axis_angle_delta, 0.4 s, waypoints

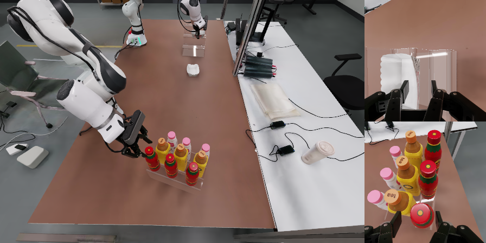R 377 -948 327, 53 -7 -85, -15 -99 -1, 62. L 632 312 198, 19 43 -88, -8 -89 -45, 39. Camera 534 -1246 930, -2 59 -80, 100 4 0

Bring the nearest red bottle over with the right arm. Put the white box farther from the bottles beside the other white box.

right position: 1.1 -0.6 -1.1; rotation: -0.41 0.70 0.58 0.3; gripper: 6.2
left position: -0.2 0.5 -0.1; rotation: 0.17 -0.95 0.28 1.2; gripper: 4.0
